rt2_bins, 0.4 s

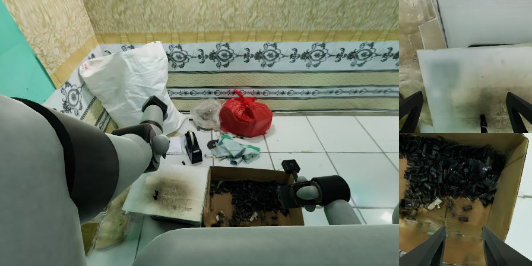R 375 -233 189, 39 2 -92, 9 -100 2, 39. L 563 246 200, 1 -1 -100, -18 -98 1, 89. Base. Camera 62 60 827, 70 0 -71, -1 -100 -1

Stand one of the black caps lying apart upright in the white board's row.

0 121 127 106 129 133 126 143 127 128 122 128 129 128 3 128 128 128
